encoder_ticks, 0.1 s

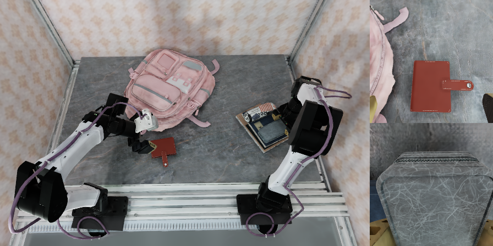R joints -22 108 77 -61 -1 43, 307 -424 57, -4 3 -100, -91 -42 2, 61. L joints -16 73 49 -40 37 51, 231 107 148, 13 -68 -72, -98 -19 1, 94. Camera -176 -11 957, 49 0 -87, -2 -100 -1
1798,3278,2919,1357,2039,2541,61,1862,2875,2608,1595,2465,2627,94

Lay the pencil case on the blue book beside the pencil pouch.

1797,3275,2923,1353,2024,2536,42,1862,2875,2608,1596,2465,2627,95
